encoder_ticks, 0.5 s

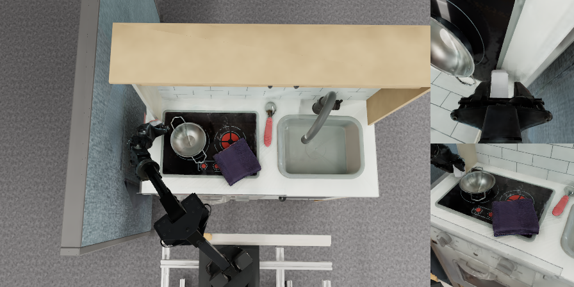R joints 41 29 11 -50 36 62, 358 223 97, 60 -10 -80, -24 92 -30, 41. Camera 127 38 1120, 19 1 -98, 4 -100 -1
2515,2384,2178,1482,2461,2752,41

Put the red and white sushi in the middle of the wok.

2504,2394,2172,1471,2446,2764,0
